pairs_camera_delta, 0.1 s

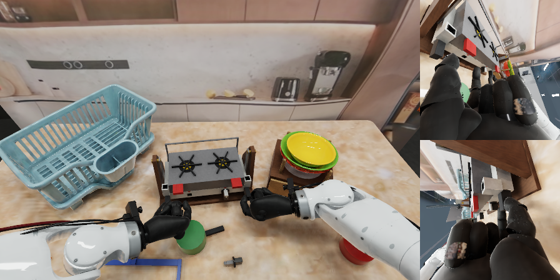R 118 180 713, -33 2 94, 94 -9 33, 14, tips 1 -140 181, -4 -159 181, -10 -140 106, 3 -137 95, 18 -130 87. L -96 175 624, -9 -17 98, 99 -8 7, 40, tips -12 129 184, -8 180 182, -15 141 92, 4 140 85, 17 139 82. Camera 692, -1 -70 -71

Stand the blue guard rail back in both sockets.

R: grip=-14 thumb thumb_x=+0 thumb_y=+0 thumb_z=+0 | L: position x=-14 y=+12 z=-4 rotation rx=-8.0 ry=+1.1 rz=+0.4 grip=+4 thumb thumb_x=+0 thumb_y=+0 thumb_z=+0
